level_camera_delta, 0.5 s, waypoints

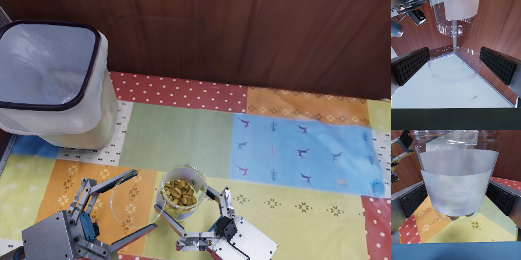R -36 553 122, -74 19 64, 67 19 72, 83. L -74 451 89, 88 -29 39, -41 0 91, 86. Camera 721, 2 91 42, 100 -2 0

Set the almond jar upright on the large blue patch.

R499495502500500500495 L531513515500500500494
